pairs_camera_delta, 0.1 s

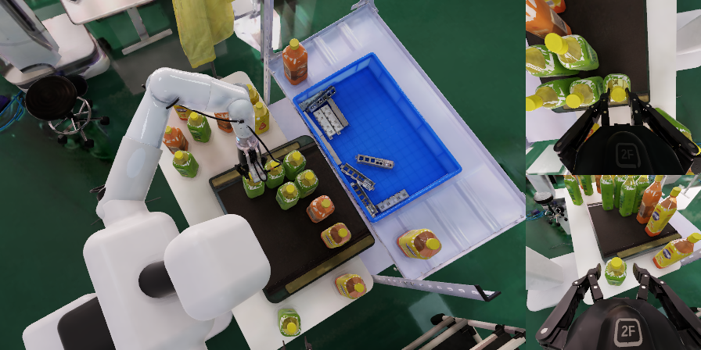R 106 556 1083, -13 -55 83, 99 -16 5, 65. L -36 7 1249, 8 50 86, -93 35 -11, 31. Camera 1446, 0 -27 -96

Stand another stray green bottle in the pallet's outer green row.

R: position x=+1 y=-1 z=+0 rotation rx=+0.1 ry=+0.2 rz=-0.1 grip=+1 | L: position x=+4 y=+1 z=-2 rotation rx=-0.2 ry=+0.5 rz=-0.2 grip=-31
